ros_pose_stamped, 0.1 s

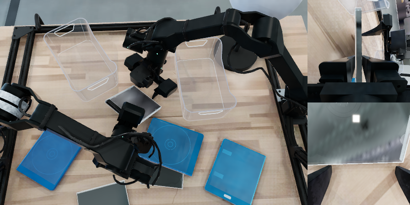R 100 6 14, -27 27 -92, 71 70 0, 73. L -12 56 69, 86 -18 -48, 39 -38 84, 11. Camera -309 -14 808, 41 -1 -91, -4 -100 -1
right_pose: {position: {x: 0.0996, y: 0.0058, z: 0.0141}, orientation: {x: -0.377, y: -0.905, z: -0.073, w: 0.182}}
right_gripper: {position: 0.0735}
left_pose: {position: {x: -0.0123, y: 0.0563, z: 0.0692}, orientation: {x: 0.741, y: 0.437, z: 0.376, w: 0.344}}
left_gripper: {position: 0.0106}

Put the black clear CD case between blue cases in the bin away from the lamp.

right_pose: {position: {x: 0.1019, y: 0.0032, z: 0.0178}, orientation: {x: -0.378, y: -0.905, z: -0.073, w: 0.182}}
right_gripper: {position: 0.0724}
left_pose: {position: {x: -0.0122, y: 0.0569, z: 0.0738}, orientation: {x: 0.742, y: 0.435, z: 0.377, w: 0.343}}
left_gripper: {position: 0.0000}
